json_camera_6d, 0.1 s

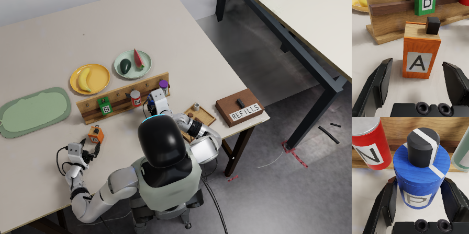R -98 -61 1237, -43 -45 78, 89 -39 26, 48. L -357 106 1181, 21 -73 65, 98 18 -11, 59. Camera 1104, 1 -54 -84
{"right": {"position": [-0.098, -0.061, 1.237], "rotation": [-0.185, -0.804, -0.565, 0.886, -0.385, 0.258], "gripper": 0.048}, "left": {"position": [-0.357, 0.106, 1.181], "rotation": [0.035, -0.663, -0.748, 0.977, 0.180, -0.114], "gripper": 0.059}}

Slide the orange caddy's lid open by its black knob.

{"right": {"position": [-0.098, -0.068, 1.232], "rotation": [-0.156, -0.797, -0.583, 0.892, -0.368, 0.264], "gripper": 0.004}, "left": {"position": [-0.355, 0.111, 1.185], "rotation": [0.035, -0.677, -0.735, 0.977, 0.178, -0.117], "gripper": 0.060}}
